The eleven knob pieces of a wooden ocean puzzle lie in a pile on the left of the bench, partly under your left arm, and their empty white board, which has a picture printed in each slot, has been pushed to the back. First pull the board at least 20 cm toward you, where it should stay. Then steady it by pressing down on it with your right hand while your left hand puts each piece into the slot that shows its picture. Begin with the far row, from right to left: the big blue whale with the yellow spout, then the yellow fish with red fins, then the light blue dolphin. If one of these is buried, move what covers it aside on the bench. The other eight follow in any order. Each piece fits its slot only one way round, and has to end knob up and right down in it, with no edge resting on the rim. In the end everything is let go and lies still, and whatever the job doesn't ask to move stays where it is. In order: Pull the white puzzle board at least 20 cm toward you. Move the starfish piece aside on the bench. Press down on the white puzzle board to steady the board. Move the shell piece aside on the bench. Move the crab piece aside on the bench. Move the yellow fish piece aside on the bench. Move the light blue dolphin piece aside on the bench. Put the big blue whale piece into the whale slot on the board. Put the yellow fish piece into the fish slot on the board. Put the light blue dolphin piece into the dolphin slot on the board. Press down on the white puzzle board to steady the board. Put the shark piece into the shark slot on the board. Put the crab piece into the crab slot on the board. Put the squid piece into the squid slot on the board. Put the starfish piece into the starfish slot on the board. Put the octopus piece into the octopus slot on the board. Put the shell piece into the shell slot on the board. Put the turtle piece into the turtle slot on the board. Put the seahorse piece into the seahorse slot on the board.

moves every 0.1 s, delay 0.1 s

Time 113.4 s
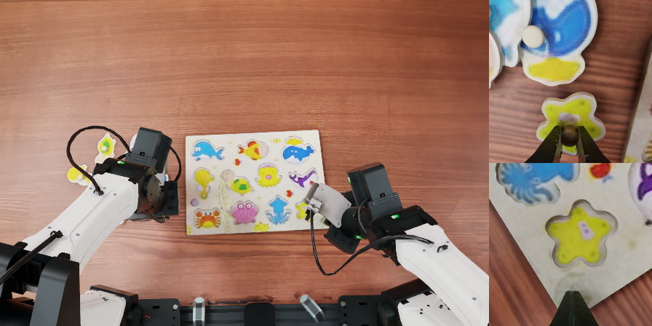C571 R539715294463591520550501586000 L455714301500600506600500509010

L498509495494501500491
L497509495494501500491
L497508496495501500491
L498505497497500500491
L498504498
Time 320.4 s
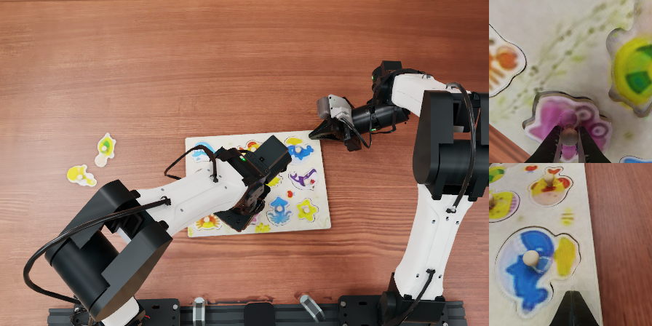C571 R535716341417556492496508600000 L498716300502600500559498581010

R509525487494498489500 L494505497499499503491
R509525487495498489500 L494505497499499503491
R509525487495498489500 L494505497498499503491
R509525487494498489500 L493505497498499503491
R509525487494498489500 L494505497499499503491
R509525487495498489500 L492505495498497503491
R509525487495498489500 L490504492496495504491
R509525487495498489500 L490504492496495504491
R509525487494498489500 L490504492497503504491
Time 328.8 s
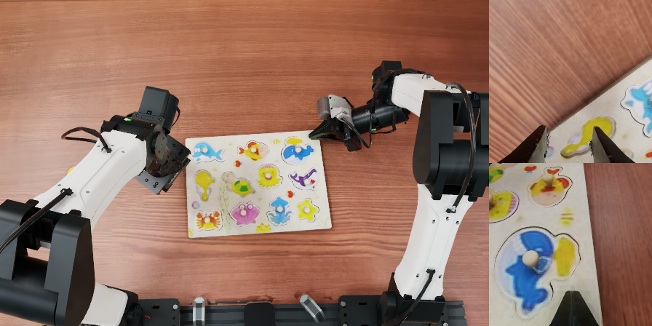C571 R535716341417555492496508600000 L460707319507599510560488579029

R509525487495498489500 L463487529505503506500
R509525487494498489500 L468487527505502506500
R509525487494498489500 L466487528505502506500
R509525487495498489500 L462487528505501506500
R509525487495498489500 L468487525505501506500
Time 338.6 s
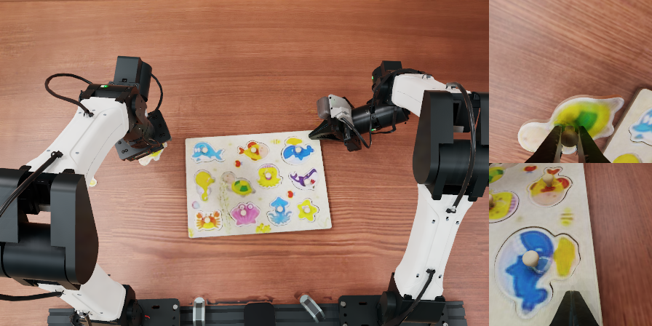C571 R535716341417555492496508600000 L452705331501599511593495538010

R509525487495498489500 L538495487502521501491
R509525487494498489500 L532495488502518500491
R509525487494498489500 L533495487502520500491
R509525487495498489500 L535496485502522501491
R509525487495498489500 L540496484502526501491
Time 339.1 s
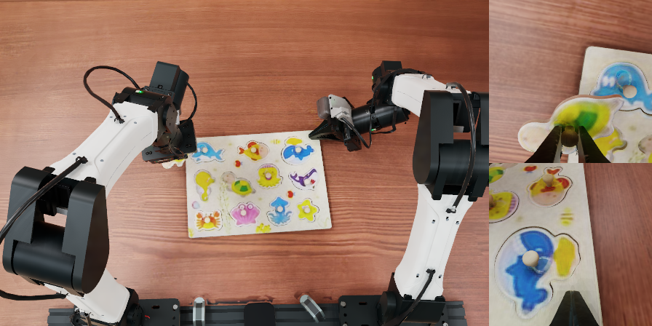C571 R535716341417555492496508600000 L465706328503599510599496514010

R509525487494498489500 L540496483502528501491
R509525487494498489500 L536497485502528502491
R509525487495498489500 L535497486502528502491
R509525487495497489500 L534497488502529502491
R509525487494498489500 L532498490502529502491
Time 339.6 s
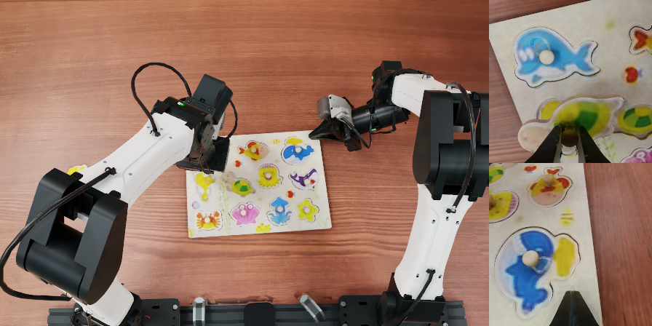C571 R535716341417555492496508600000 L481706322505599509598497479010

R509525487495498489500 L530498493502529502491
R509525487494498489500 L529499493502529502491
R509525487494498489500 L526501494501529503491
R509525487495498489500 L524503494501529503491
R509525487495498489500 L516501496501521502491
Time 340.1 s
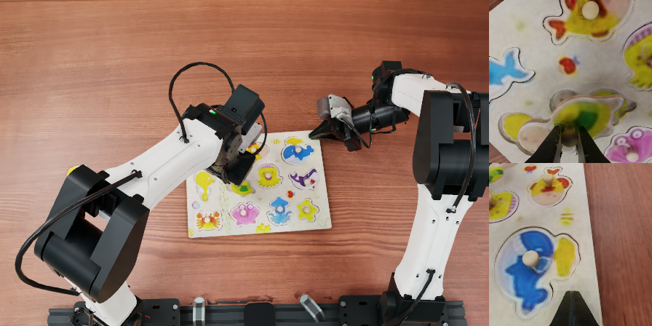C571 R535716341417555492496508600000 L492707319505600508584500446010

R509525487494498489500 L512503497500521503491
R509525487494498489500 L510504498500522503491
R509525487495497489500 L509505498500520503491
R509525487495498489500 L507505497500520502491
R509525487495498489500 L505504498500519502491
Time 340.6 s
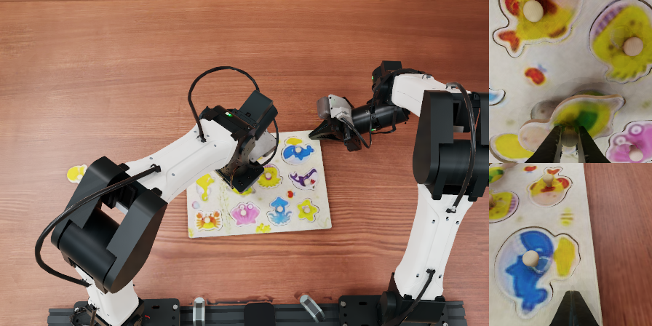C571 R535716341417555492496508600000 L495710317503600504569501427010

R509525487494498489500 L505504499500520502491
R509525487494498489500 L505502499501516502491
R509525487495498489500 L504502500501514501491
R509525487495498489500 L504503499500514501491
R509525487494498489500 L503503499500512501491
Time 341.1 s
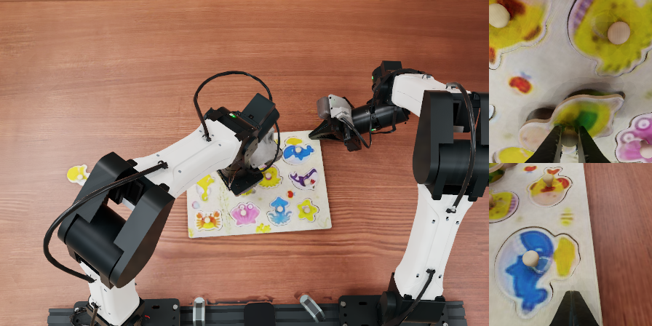C571 R535716341417555492496508600000 L494713316501600501554500416010

R509525487494498489500 L503501500500508501491
R509525487495498489500 L504498501501505500491
R509525487495498489500 L504497501502504500491
R509525487494498489500 L504497501502503500491
R509525487494498489500 L504497501
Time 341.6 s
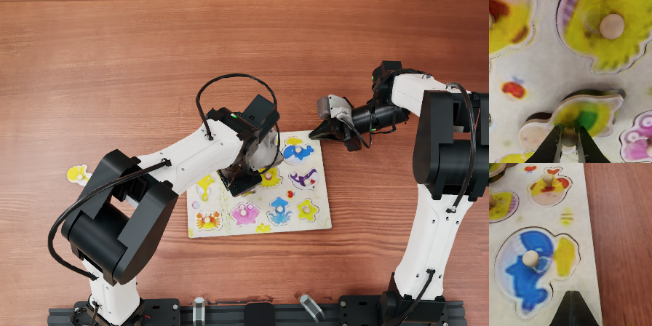C571 R535716341417555492496508600000 L494714315500600500548500412010

R509525487495498489500 L504497501
R509525487495498489500 L503497501
R509525487495498489500 L501498501
R509525487494498489500
R509525487494498489500
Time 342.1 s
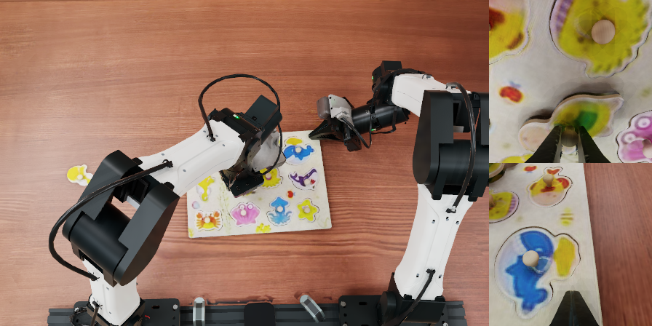C571 R535716341417555492496508600000 L495714315500600501547500412010

R509525487495497489500 L499501500500500501491
R509525487495497489500 L499503499499501501491
R509525487495498489500 L499505499
R509525487494498489500 L499506499498501501491
R509525487494498489500 L498508498497500502491
R509525487495498489500 L498510498497500502491
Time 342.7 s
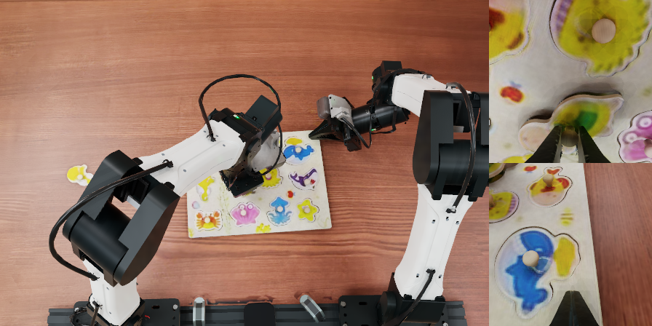C571 R535716341417555492496508600000 L495714315500600501546501411010

R509525487495498489500 L499508498
R509525487494498489500 L499505498
R509525487494498489500 L499504499
R509525487495498489500 L499504499
R509525487495498489500 L499504499
R509525487494498489500 L499504499
R509525486494498489500 L499503499
R509525487495497489500 L499503499
R509525487495498489500 L499503499
R509525487495498489500 L499503499
R509525487494498489500 L499503498
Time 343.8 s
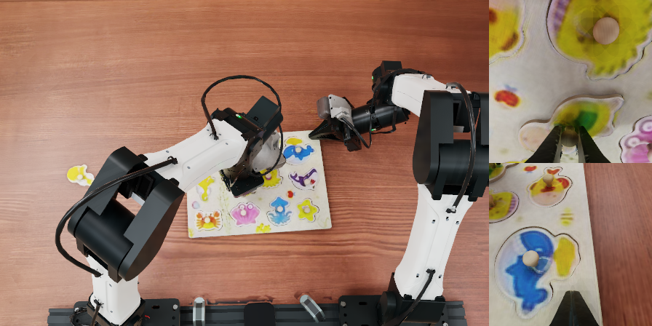C571 R535716341417555492496508600000 L495715315499600499546500411010

R509525487494498489500 L499503498
R509525487495498489500 L499503498
R509525487495498489500 L498503495499503502491
R509525487494498489500 L497503492498507503491
R509525487494498489500 L497503492498508503491
R509525487495498489500 L497503493498498502491
R509525487495498489500 L498503493498488501491
R509525486494498489500 L498503493497495501491
R509525487494498489500 L498502493497506500491
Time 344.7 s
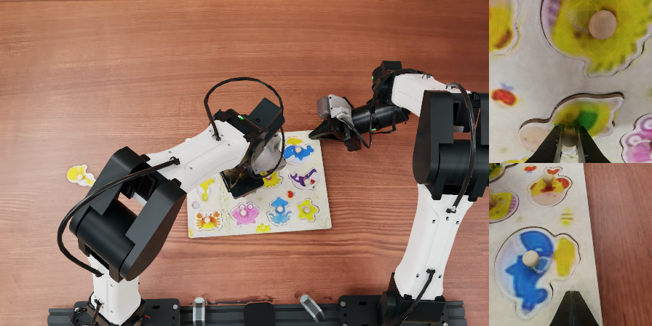C571 R535716341417555492496508600000 L495716315496600499544501410010

R509525487495498489500 L499502496498503500491
R509525487495497489500 L499501498500496499491
R509525486494497489500 L498501498499494500491
R509525487495498489500 L498500497499495500491
R509525487495498489500 L498500497499496500491
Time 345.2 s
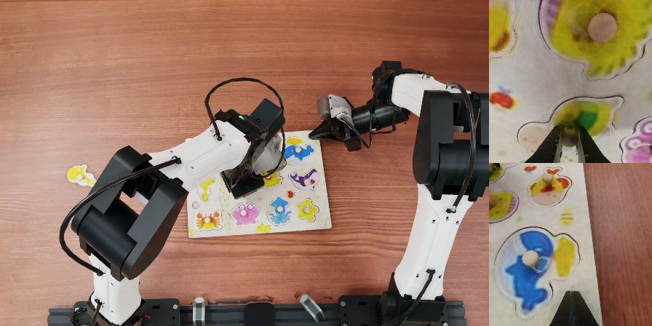C571 R535716341417555492496508600000 L495716315496600499544501410010

R509525487494498489500 L498501498499497500491
R509525487495498489500 L499500498
R509525487495498489500 L499500497
R509525487494498489500 L499500498
R509525487494498489500 L499500498
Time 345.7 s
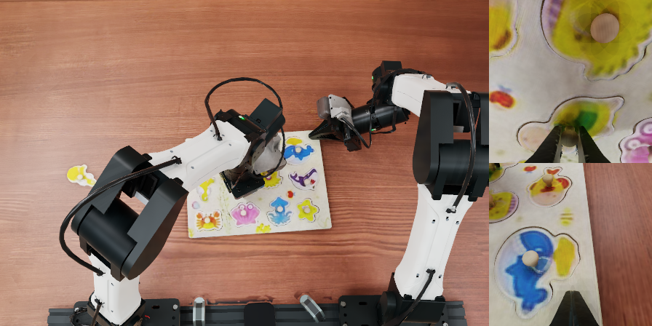C571 R535716341417555492496508600000 L495716314496600499546501411010

R509525487495497489500 L499501498
R509525487495497489500 L499501498
R509525487495498489500 L499500497
R509525487494498489500 L500500498
R509525487494498489500 L499500498
R509525487495498489500 L499500498
R509525487495498489500 L499500498
R509525487494498489500 L499501498
R509525486494498489500 L500500498
R509525487495498489500 L500501498
R509525487495497489500 L500500498
R509525487494497489500 L499500498
R509525487495498489500 L499500498
R509525487495498489500 L500501498
R509525487494498489500 L500500498
R509525487494498489500
R509525487495497489500
R509525487495498489500 L501495501501500499527
R509525487495498489500 L502490503502500498527
R509525487494498489500 L507473509508501494518
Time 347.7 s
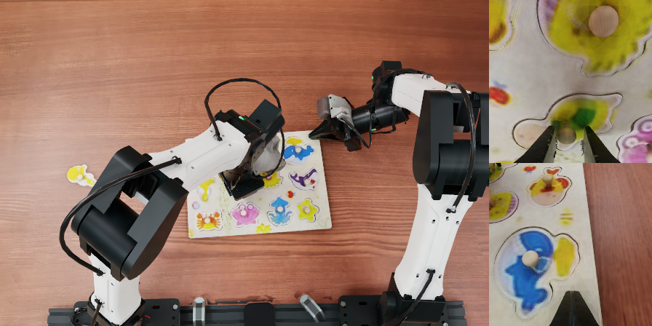C571 R535716341417555492496508600000 L494717313495600496547499412027

R509525486494497489500 L514454520515501489500
R509525487495498489500 L499454522516496490500
R509525487495498489500 L481464522515491492500
R509525487494498489500 L479480517510491496500
R509525487494498489500 L475487517508491498500
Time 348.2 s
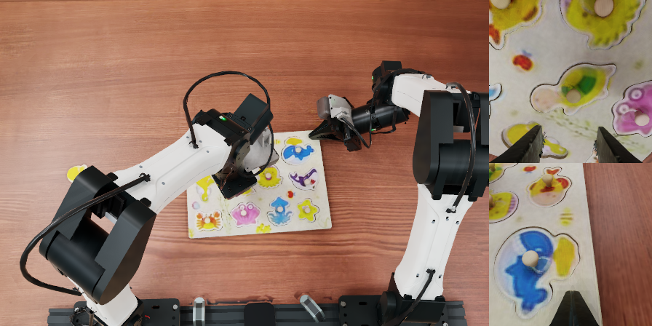C571 R535716341417555492496508600000 L490708313502600503552501415036

R509525487495498489500 L472487519509492499500
R509525487495497489500 L464485521510491499500
R509525487494497489500 L461483522511491499493
R509525487495498489500 L460484522511492500493
R509525487495498489500 L459485521511492501500
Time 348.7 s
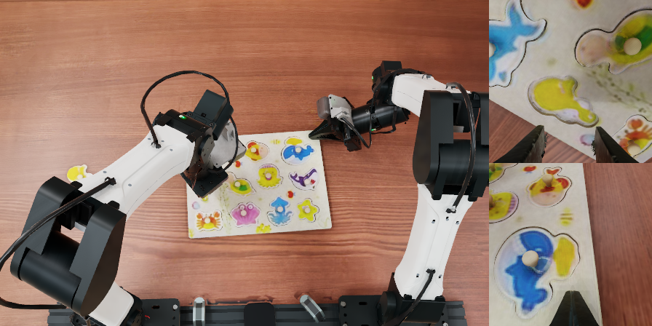C571 R535716341417555492496508600000 L476708314502600503565501424031

R509525487494498489500 L458486521511493501500
R509525487495498489500 L457486521511493502500
R509525487495498489500 L460486520510494503500
R509525487494498489500 L459487520510493503500
R509525487495498489500 L456487519509493504500
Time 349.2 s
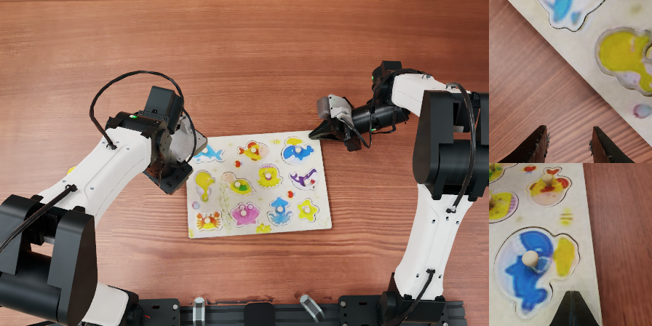C571 R535716341417555492496508600000 L460707316502600506576502435029

R509525487495498489500 L460487519509494504500
R509525486494498489500 L460487518509493504500
R509525487495497489500 L457487517509492504500
R509525487495497489500 L463487517509494505500
R509525487495498489500 L461486518509493505500
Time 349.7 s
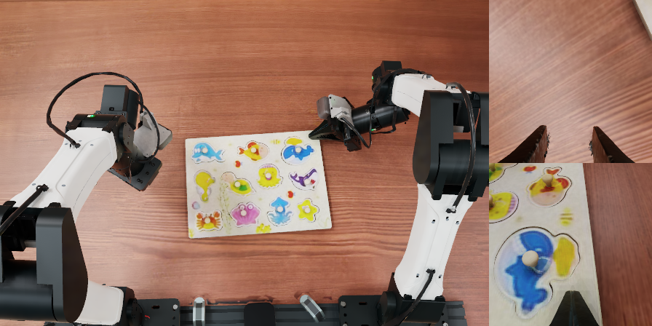C571 R535716341417555492496508600000 L445707317501600506586503448029

R509525487494498489500 L457486517508492505500
R509525487494498489500 L464487517508494505500
R509525487495498489500 L465486519508493505500
R509525487495498489500 L462486520508492505500
R509525487495498489500 L455486521508488505500
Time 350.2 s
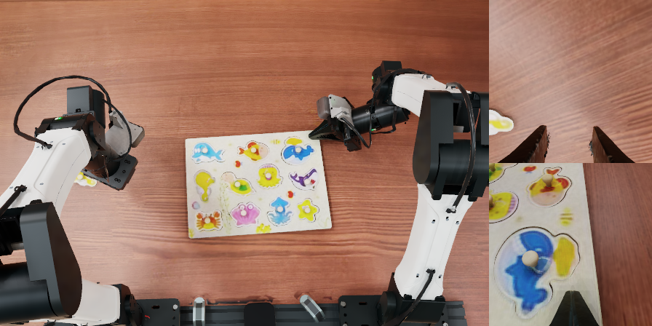C571 R535716341417555492496508600000 L433707316500600507592503461029

R509525486494498489500 L454486523508488505500
R509525487494498489500 L456486524508487505500
R509525487495497489500 L458486523508487504500
R509525487495497489500 L461487522508486504500
R509525487495498489500 L463489521507486503500
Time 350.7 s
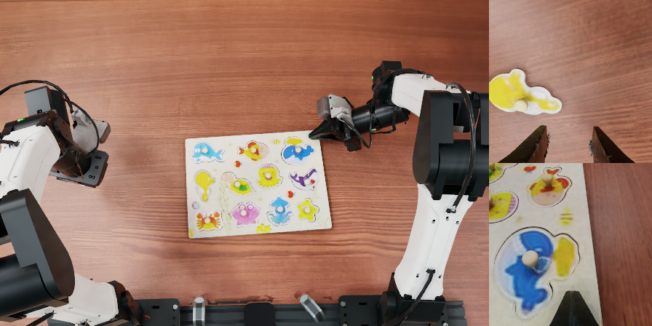C571 R535716341417555492496508600000 L419707317498600507598503479029

R509525487494498489500 L472489521507490504500
R509525487494498489500 L475491521506490503500
R509525487495497489500 L477493520506490503500
R509525487495498489500 L477493519505491503500
R509525487495498489500 L481494518505494504500
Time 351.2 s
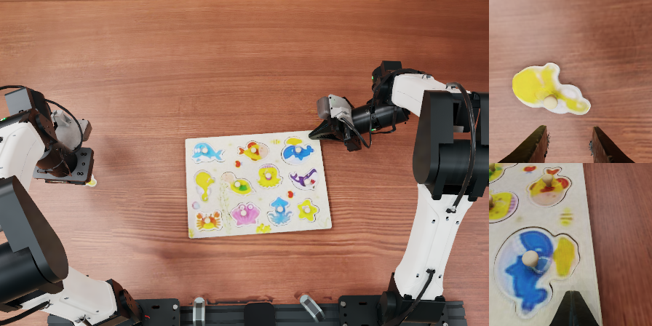C571 R535716341417555492496508600000 L413709317499600505600501494029

R509525487494498489500 L483494519505497504500
R509525487495497489500 L484495518504499504500
R509525487495497489500 L484494519505500504500
R509525487495498489500 L485494519505500504500
R509525487495498489500 L485494518505500504500
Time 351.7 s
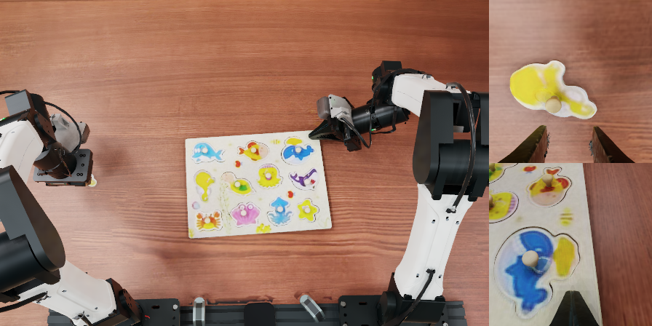C571 R535716341417555492496508600000 L413712316501600502600499498029

R509525487494498489500 L485494518505500504500
R509525487494497489500 L485492519505500505500
R509525487495498489500 L485490520506500505500
R509525487495498489500 L485489520507500505500
R509525487494498489500 L485488520507500505500
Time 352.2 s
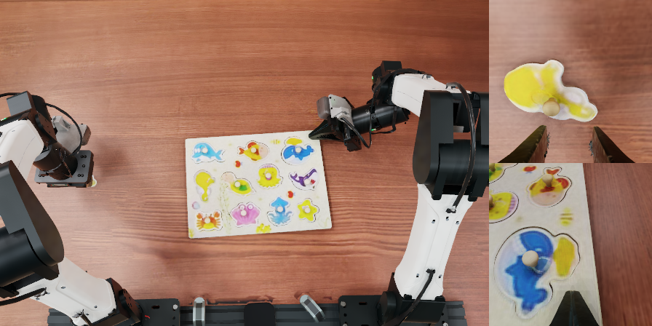C571 R535716341417555492496508600000 L413713316502600500600498498029

R509525487494497489500 L485488520507500506500
R509525487495497489500 L487491516505501505500
R509525487495498489500 L491495508502501503500
R509525487495498489500 L494498503
R509525487494498489500 L496500500
